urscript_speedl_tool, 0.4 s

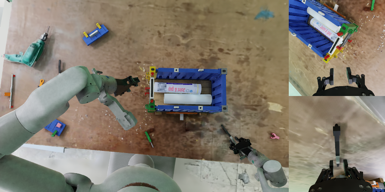R 425 1106 -84, -21 90 38, -85 2 -52, 23. L -49 816 130, 43 89 12, -76 43 -49, 29. Camera 1150, 0 99 12, 100 0 0

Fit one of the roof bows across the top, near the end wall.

speedl(in_tool([0.000, -0.002, 0.033, 0.00, 0.00, 0.00]), a=5) # right
rq_move(171) # right
speedl(in_tool([0.000, 0.000, 0.000, 0.00, 0.00, 0.00]), a=5) # left
rq_move(145) # left
